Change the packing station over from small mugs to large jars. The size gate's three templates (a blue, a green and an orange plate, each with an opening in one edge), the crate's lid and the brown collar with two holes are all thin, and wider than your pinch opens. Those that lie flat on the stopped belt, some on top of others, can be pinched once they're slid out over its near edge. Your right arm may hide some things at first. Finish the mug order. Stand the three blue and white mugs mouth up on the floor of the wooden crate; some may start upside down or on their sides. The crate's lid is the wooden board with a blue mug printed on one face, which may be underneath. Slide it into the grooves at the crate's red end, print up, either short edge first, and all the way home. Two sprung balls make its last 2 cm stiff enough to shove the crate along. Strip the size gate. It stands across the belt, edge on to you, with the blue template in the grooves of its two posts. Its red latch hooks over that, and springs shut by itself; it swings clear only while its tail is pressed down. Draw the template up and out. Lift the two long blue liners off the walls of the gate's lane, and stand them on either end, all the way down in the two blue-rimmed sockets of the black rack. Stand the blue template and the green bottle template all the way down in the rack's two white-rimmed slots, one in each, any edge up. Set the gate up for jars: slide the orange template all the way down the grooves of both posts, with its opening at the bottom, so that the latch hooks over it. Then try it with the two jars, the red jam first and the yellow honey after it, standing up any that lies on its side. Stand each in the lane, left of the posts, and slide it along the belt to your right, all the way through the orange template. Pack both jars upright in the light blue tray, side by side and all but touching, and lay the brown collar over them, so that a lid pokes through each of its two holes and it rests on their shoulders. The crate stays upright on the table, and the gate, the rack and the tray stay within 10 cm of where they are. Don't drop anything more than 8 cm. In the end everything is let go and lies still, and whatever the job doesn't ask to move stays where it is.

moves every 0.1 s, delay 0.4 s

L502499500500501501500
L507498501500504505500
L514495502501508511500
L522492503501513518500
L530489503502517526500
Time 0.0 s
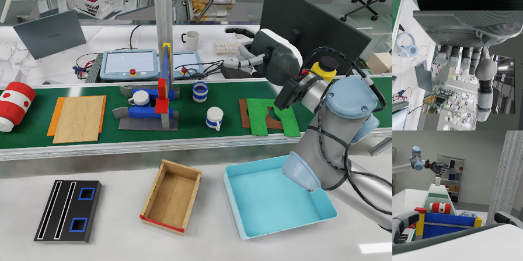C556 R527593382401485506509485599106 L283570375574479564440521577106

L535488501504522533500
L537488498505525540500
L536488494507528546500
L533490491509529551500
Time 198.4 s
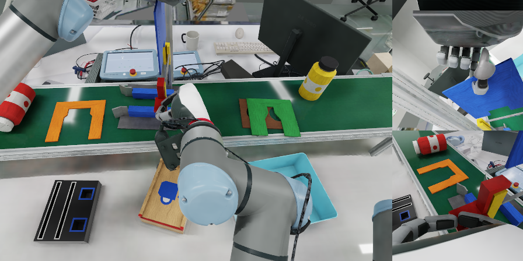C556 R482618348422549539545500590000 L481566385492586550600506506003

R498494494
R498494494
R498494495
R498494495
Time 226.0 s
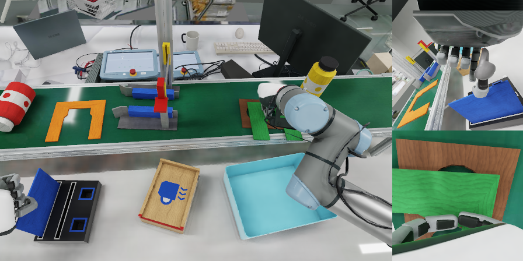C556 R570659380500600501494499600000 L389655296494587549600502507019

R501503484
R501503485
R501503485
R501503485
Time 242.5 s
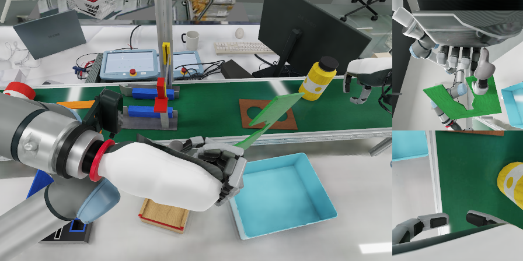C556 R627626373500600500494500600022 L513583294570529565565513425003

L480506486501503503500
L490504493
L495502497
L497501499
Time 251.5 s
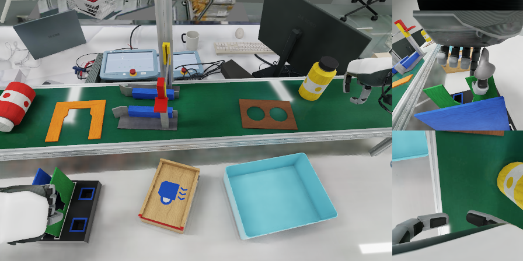C556 R627626373500600500494500600023 L402666291490596527600509504003

L501504501
L501503501
L501502501
hold
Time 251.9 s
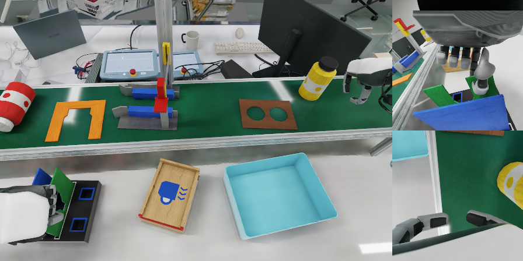C556 R627626373500600500494500600023 L402668291490596527599509504003

hold
hold
hold
L500501500499500500517
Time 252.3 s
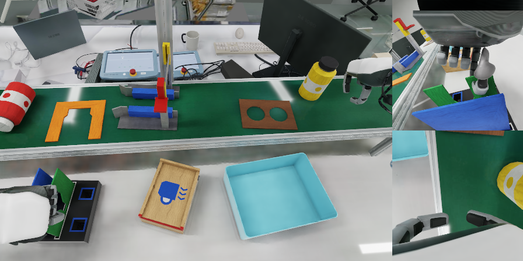C556 R627626373500600500494500600023 L402668291490596527600509504003

L500501500499500500517
L500501500499500500513
hold
hold
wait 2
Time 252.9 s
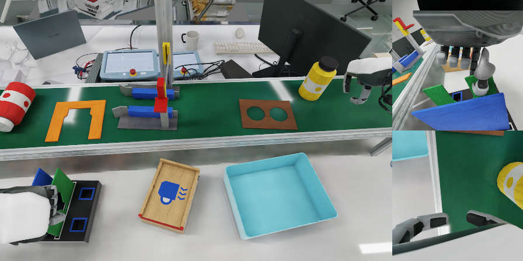C556 R627626373500600500494500600023 L402669291490596527600509504010

L500494499
L501488497
L501484496
L502480495
L502478494
L502477494
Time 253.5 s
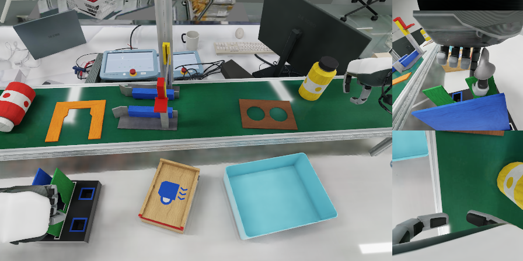C556 R627626373500600500494500600023 L402668291490596526600509504011

L502476493
L502481494
L502481494
L502480494
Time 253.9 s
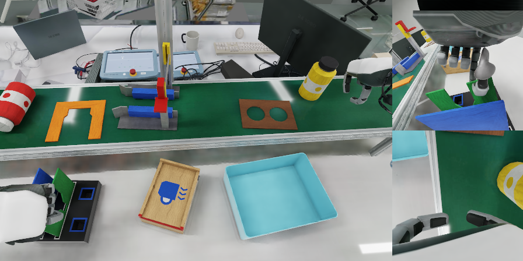C556 R627626373500600500494500600023 L402664291490596526600509504011

L501482495
L501486496500500500535
L501491497500500500535
L500495498500500500523
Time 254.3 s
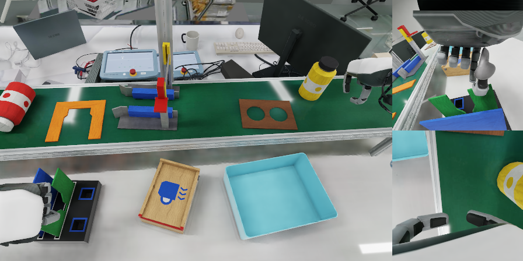C556 R627626373500600500494500600023 L403659289490596526600509504011

L500497499501500500507
L500498499501500500505
hold
hold
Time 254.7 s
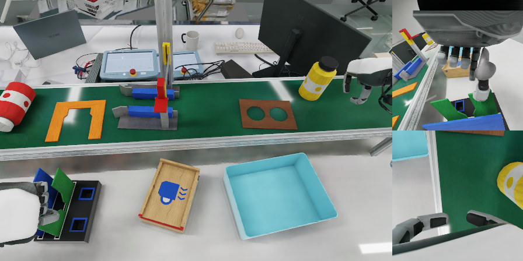C556 R627626373500600500494500600023 L403655289490596526600509504039

hold
hold
hold
hold
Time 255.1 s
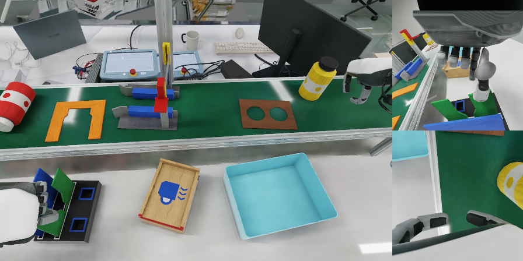C556 R627626373500600500494500600023 L403655289490596527599509504041

hold
L503501508499497500500
L510501528497490499500
L522501559494480496500
L537498594491469493500
L551493625489458490500
L544493606491465491500
L554484621491459488500
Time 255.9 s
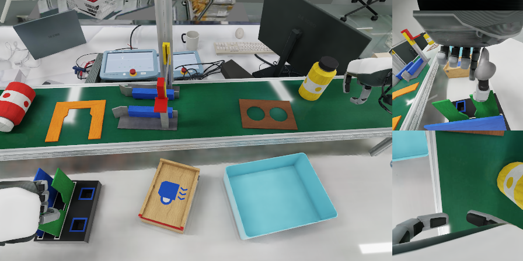C556 R627626373500600500494500600023 L404655291490596526599509507041

L563474630492456486500
L551477605494464488500
L559466614495460486500
L562456614496459484500
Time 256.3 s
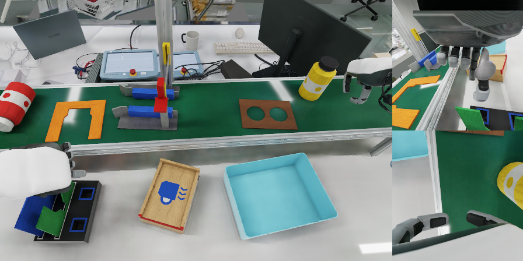C556 R627626373500600500494500600023 L414654315490598516594504534041

L549463589497468487500
L550457587498468486500
L545457576500472487500
L537463562500477489500
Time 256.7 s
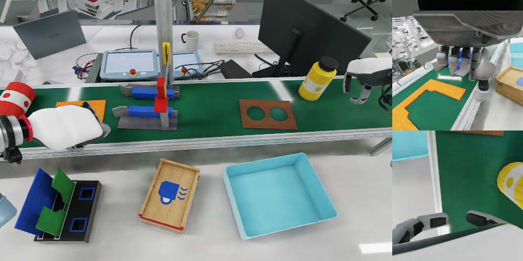C556 R627626373500600500494500600023 L430647346498600507575497566041

L526472543500483492500
L516483526500490495500
L509491514500494498500
L504496507
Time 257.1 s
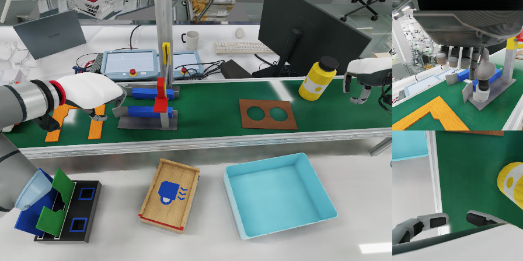C556 R627626373500600500494500600023 L441638364507600506557491582041

L502499504
L501500502
hold
hold
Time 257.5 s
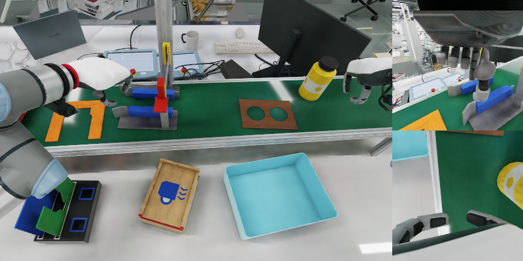C556 R627626373500600500494500600023 L446633372511599508548488587041

hold
hold
L503504506499498499500
L513515522495490498500
